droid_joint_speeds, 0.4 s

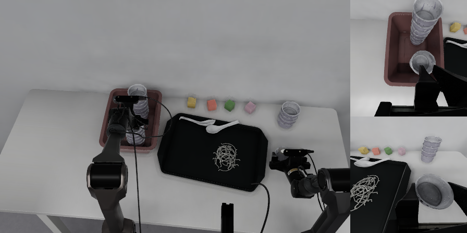R joints 5 99 -18 4 -46 -2, 355 -274 70, 86 4 -51, 5 -100 0, 76. L joints 5 92 -66 -5 39 6, 401 314 166, 48 -1 -87, 0 -100 1, 26. Camera -322 98 1237, 58 4 -81, 7 -100 0

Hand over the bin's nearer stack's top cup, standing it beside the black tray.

[-0.13, 0.08, 0.03, -0.07, -0.12, 0.02, 0.34, 0.07, 0.02, -0.01, 0.04, -0.01, -0.10, 0.73]
